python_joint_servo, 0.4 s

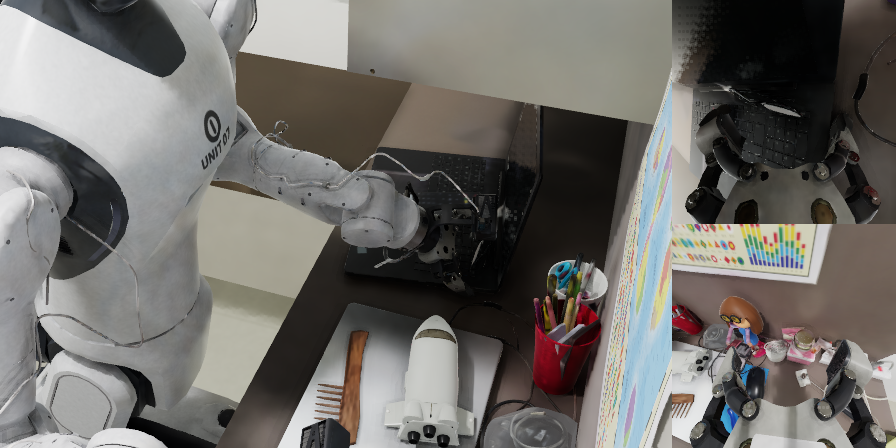R joints -85 -76 122 -127 -50 -27 60, 459 -347 276, 94 25 -25, 25 -97 1, 120. L joints 94 -76 -76 -111 111 27 -66, 400 345 32, 60 49 -63, 24 -86 -45, 120. Camera 536 -710 967, -26 72 -64, 94 34 0
right.servo_j([-1.492, -1.335, 2.122, -2.225, -0.865, -0.464, 1.053])
right.gripper.move(0.120)
left.servo_j([1.644, -1.325, -1.323, -1.939, 1.938, 0.463, -1.149])
left.gripper.move(0.120)

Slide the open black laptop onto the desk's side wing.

left.servo_j([1.652, -1.318, -1.376, -1.943, 1.932, 0.444, -1.145])
